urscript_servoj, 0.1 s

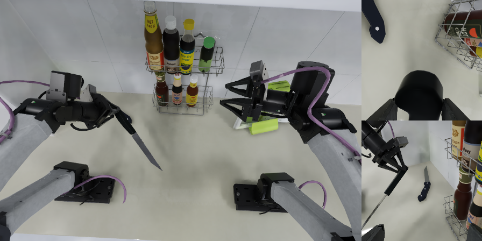R joints 6 49 45 -24 -64 -20, 209 -136 324, 30 93 -20, 95 -32 -7, 59. L joints -6 51 38 -42 21 -49, 231 224 169, 50 -42 -76, 41 -66 63, 31. Camera -110 -12 716, 51 0 -86, 4 -100 3
servoj([0.1105, 0.8535, 0.7939, -0.4147, -1.1128, -0.3534]) # right
rq_move(87) # right
servoj([-0.1018, 0.8874, 0.6680, -0.7358, 0.3709, -0.8525]) # left
rq_move(166) # left

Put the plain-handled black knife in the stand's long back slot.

rq_move(83) # right
servoj([-0.1584, 0.8715, 0.6807, -0.5760, 0.4699, -0.7381]) # left
rq_move(255) # left
